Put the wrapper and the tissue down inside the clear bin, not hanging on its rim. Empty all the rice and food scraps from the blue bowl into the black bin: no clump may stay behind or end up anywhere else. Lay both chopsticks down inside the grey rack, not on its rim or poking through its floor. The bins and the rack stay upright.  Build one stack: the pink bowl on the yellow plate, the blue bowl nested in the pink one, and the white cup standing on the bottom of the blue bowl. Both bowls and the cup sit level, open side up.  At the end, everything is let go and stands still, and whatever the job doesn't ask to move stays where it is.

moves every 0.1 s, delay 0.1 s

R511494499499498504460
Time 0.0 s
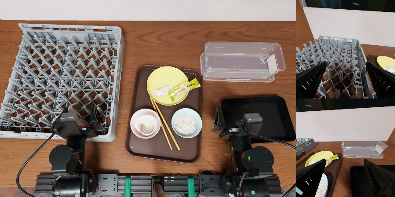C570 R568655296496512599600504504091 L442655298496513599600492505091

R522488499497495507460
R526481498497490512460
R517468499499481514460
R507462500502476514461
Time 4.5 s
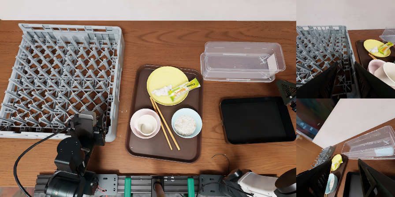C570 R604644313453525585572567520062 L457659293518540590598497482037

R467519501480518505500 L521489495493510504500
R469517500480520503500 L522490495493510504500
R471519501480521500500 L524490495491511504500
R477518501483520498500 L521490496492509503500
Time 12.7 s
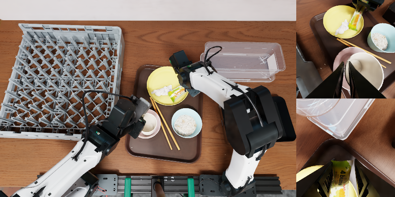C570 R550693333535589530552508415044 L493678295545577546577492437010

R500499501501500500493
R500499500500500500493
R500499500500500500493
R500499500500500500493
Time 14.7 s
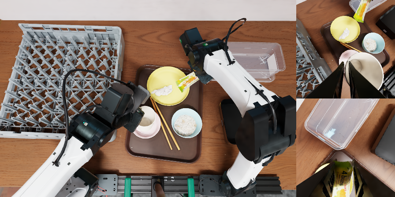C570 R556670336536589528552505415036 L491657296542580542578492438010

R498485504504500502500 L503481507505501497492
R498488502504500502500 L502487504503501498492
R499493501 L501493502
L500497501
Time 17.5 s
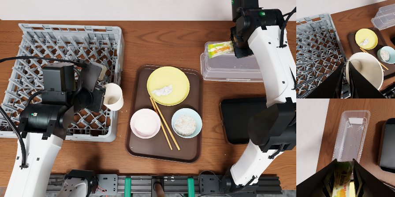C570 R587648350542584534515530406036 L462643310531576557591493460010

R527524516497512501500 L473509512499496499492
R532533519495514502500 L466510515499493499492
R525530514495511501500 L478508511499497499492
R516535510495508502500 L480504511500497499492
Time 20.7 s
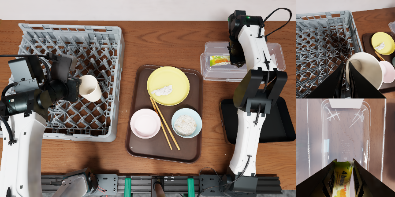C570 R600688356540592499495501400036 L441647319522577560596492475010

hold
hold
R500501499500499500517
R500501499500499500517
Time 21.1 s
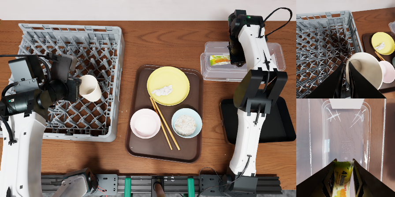C570 R600688356540592499495501400043 L441647319522577560596492475010

R500501498499499500509
hold
hold
hold
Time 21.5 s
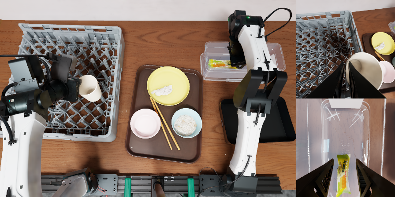C570 R600689356540592498495500400052 L441647319522577560596492475010

R500486500503500499500
R501472501507500499500
R501447502513500497500
R501421505519499496500
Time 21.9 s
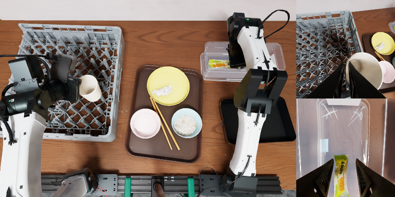C570 R600689354540592498495500400052 L441647319522577560596492475010

R501429506517500496500
R495428503517499495500
R488433498516498495500
R477443493513496496500
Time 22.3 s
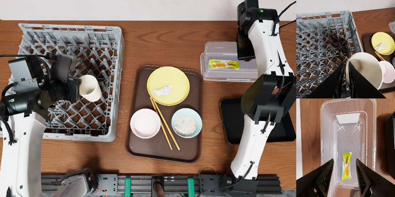C570 R601670355543590512495516401052 L441647319522577560596492475010

R465448491513494496500
R458456490511493496500
R469470492507496497500
R471482491505497497500
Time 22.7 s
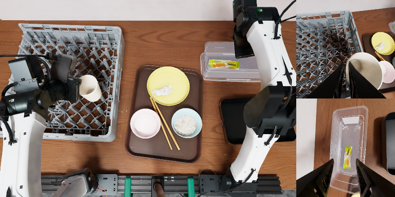C570 R591658353544586524503525403052 L441647319522577560596492475010

R467490488503496498500
R461492484503495498500
R466487490505496499500
R467487490505496499500
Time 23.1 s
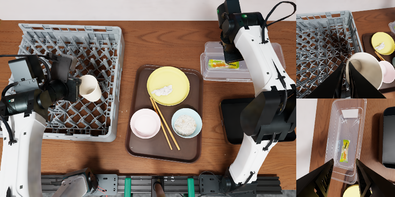C570 R579660349544586525511523403052 L441647319522577560596492475010

R466491488504496498500
R462495485502496498500
R467493490503496499500
R468493489503497499500
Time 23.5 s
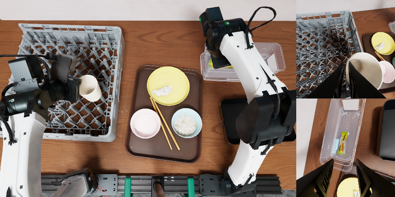C570 R570661345544586526516521403052 L441647319522577560596492475010

R467494486503496499500
R462495484502496499500
R467493488503496500500
R468493488503497500500
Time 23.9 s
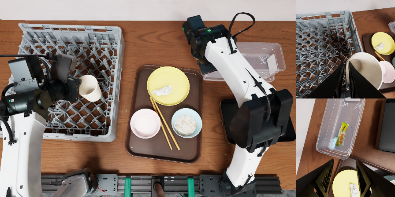C570 R559664342543586527522519404052 L441647319522577560596492475010

R467497485502496499500
R463498484501496499500
R469497486501496499500
R469499487501497499500
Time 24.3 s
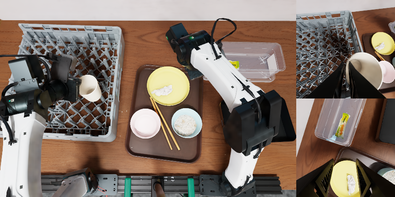C570 R548666338542586529528518406052 L441647319522577560596492475010

R467503486500496499500
R461507485499495498500
R467507488499496498500
R467510489499497498500
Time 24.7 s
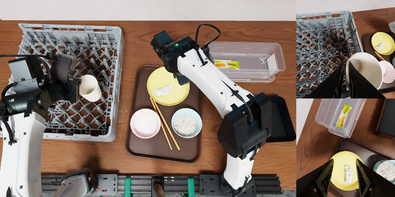C570 R536668333541586530534515407052 L441647319522577560596492475010

R465508490500497499500
R459507490500496500500
R464504492500496500500
R464505492500496500500
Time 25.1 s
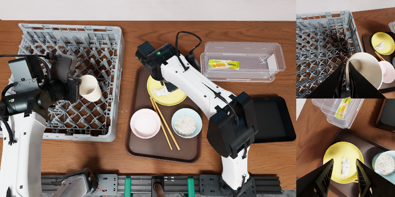C570 R526671329541586529540512409052 L441647319522577560596492475010

R464506491500496500500
R462507490500496500500
R464507490499496501500
R474504493
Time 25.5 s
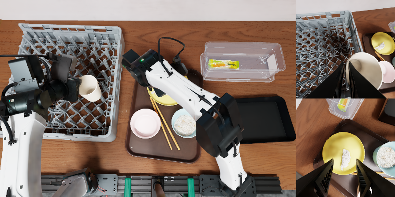C570 R518673326541586530544510411052 L441647319522577560596492475010

R482507496500499502500
R486510498
R486513498500499501500
R486514497
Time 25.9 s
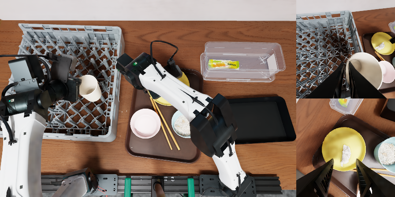C570 R514675325541586530545509411052 L441647319522577560596492475010

R487513496499498501500
R489513496
R490514495
R491516493497498499500
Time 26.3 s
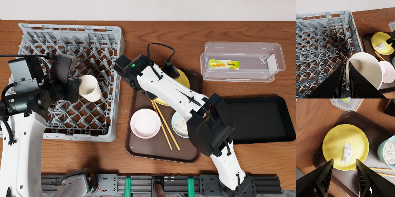C570 R512677326540586531546511412052 L441647319522577560596492475010

R491514493497498499500
R492512494
R493509495
R493507495
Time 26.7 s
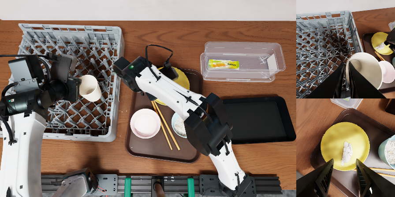C570 R512679325541586531546510412052 L441647319522577560596492475010

R493508495
R493508495
R494506496
R496504497
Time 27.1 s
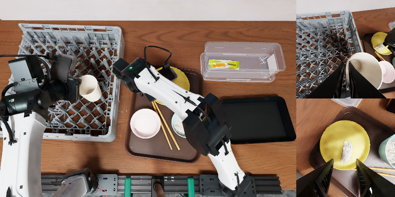C570 R511680325541586530547508412052 L441647319522577560596492475010

hold
hold
hold
R504514502
R508528503
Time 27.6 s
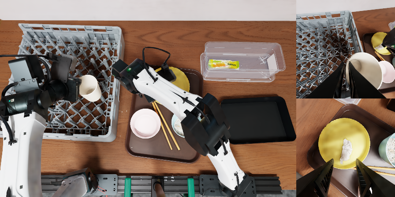C570 R509682325539587531547510413052 L441647319522577560596492475010

R510524500
R515522501
R518524507
R521523508
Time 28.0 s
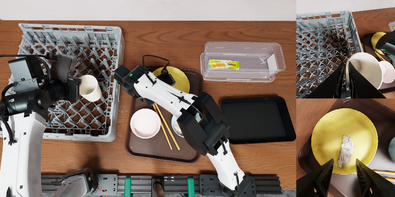C570 R510691324538587531547511413052 L441647319522577560596492475010

R521518507498500497500
R515510505
R511506503
R509503502
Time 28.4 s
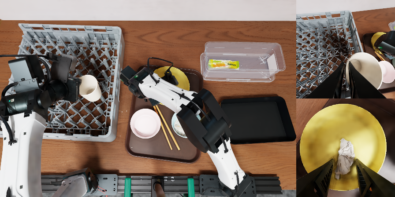C570 R514696326539587531547510412052 L441647319522577560596492475010

R509503502
R509503502499500498495
R509503502499500498495
R508503502499500499493
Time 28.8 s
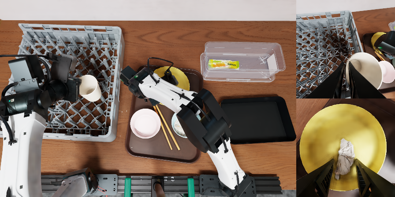C570 R514696326539587531548510413049 L441647319522577560596492475010

R508503502499501499493
R508502502499501499493
R506502501499501500493
R505502501499501500493
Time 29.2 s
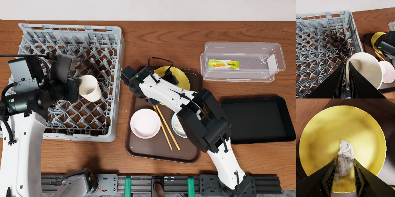C570 R515696326540586531548509413039 L441647319522577560596492475010

R505502500499501500493
R504502500499501500493
R503502499499501500493
R503502499499501500495
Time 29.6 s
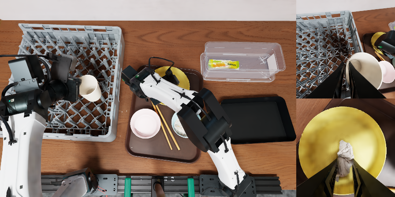C570 R515696327540586531548509413033 L441647319522577560596492475010

R502502499499501500495
R502495499499501500507
R501489499
R500474500
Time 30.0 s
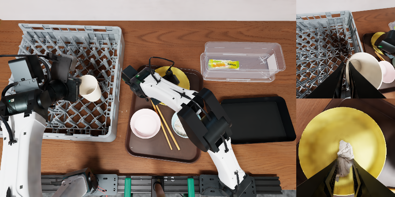C570 R516696327540586531548509413033 L441647319522577560596492475010

R498460501
R495442508504499504500
R495429514507499506500
R504422517508499506500
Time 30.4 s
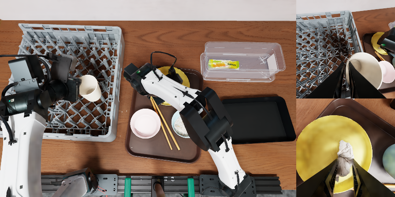C570 R520691324545586523547500412033 L441647319522577560596492475010

R510418521510498506500
R505436517509497506500
R499454511508497505500
R494468506507496503500
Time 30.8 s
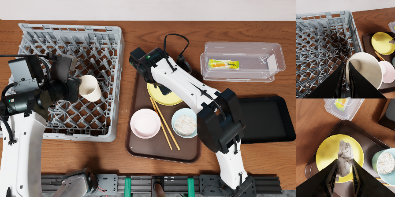C570 R524677328542587525545503411033 L441647319522577560596492475010

R492472503506497502500
R492472503506497502500
R492472504506497503500
R493475505507498503500
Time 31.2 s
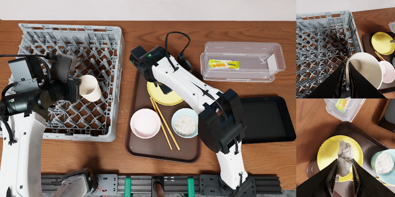C570 R524674329541587526546504411033 L441647319522577560596492475010

R495480503505498502500
R497489501503499500500
R498497500
hold
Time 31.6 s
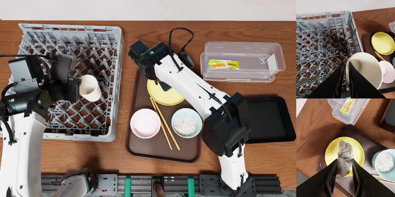C570 R523669330539587530547509412033 L441647319522577560596492475010

R500502500
R500503500
R500503500
R500503500
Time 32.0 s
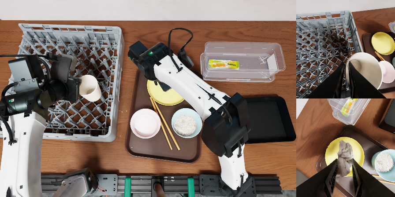C570 R523668330540587531547509412033 L441647319522577560596492475010

R500503500
R500503500
R500503500
R500503500
R500502500
R509498505501502501500
R519493509503504502500
R529488514504507503500
R540482517505509504500
R543478517506509505500
R542476516507508505500
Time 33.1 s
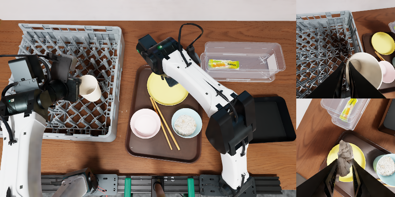C570 R530666334540587531540513409033 L441647319522577560596492475010

R541478515506508505500
R542480514505508504500
R530487509503505503500
R528485510504505504500
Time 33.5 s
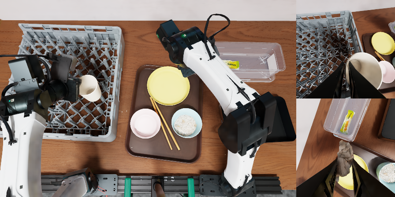C570 R543660340540586532530521407033 L441647319522577560596492475010

R529481513506506505500
R536476517508508507500
R527477513507506506500
R526475513507505507500
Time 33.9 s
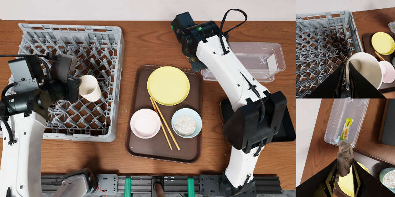C570 R555658344541585532521525405033 L441647319522577560596492475010

R527475515508505507500
R534475518508507508500
R527480513506505506500
R527486514505505506500
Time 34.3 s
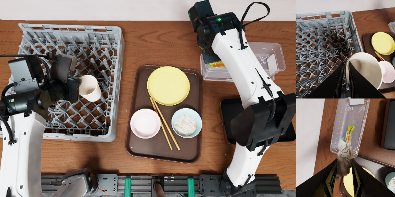C570 R562653348540585534514531406033 L441647319522577560596492475010

R529495515502506506500
R536498519502507507500
R536518517496508506500
R530536514491506506500
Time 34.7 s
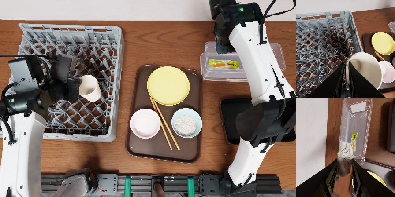C570 R575647355540584536503538408033 L441647319522577560596492475010

R523545512488504506500
R515549508487503506500
R510549505488502505500
R506550503488501505500
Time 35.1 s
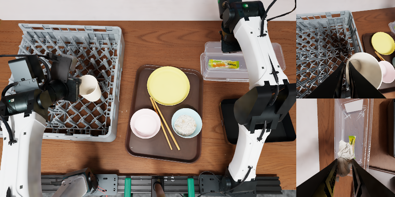C570 R581661357538589523497527404033 L441647319522577560596492475010

R504551501487500505500
R504549500487500504500
R504544499488500504500
R503538499490500504500
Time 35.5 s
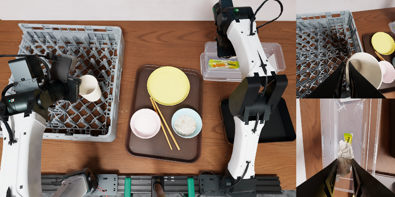C570 R581673357537592513496515401033 L441647319522577560596492475010

R503525500494501504500
R504522499494501503500
R504520499495501503500
R504523499495501503500
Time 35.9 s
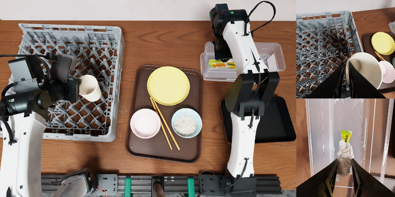C570 R581680357536593507496509400033 L441647319522577560596492475010

R504523498494501503500
R504522498494501503500
R504520499495501503500
R504519498495501503500
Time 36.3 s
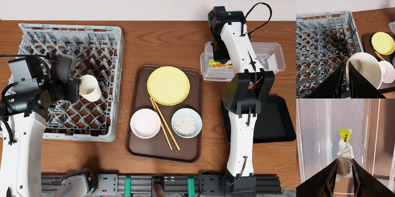C570 R580684357536593503496505400033 L441647319522577560596492475010

R504519498495501503500
R505517498496501503500
R504515498497501503500
R504512497497501503500
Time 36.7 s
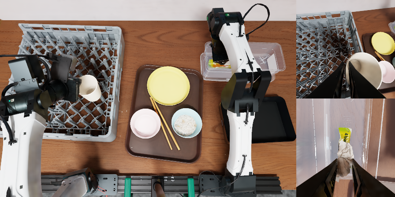C570 R581686357536593502496503400033 L441647319522577560596492475010

R504512497497501503500
R504512498497501503500
R504512498497501503500
R504510498498501502500
R502506498
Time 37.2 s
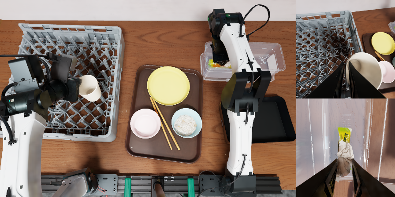C570 R581688357534594500495502400033 L441647319522577560596492475010

R500503498
R499502498
R499501498
hold
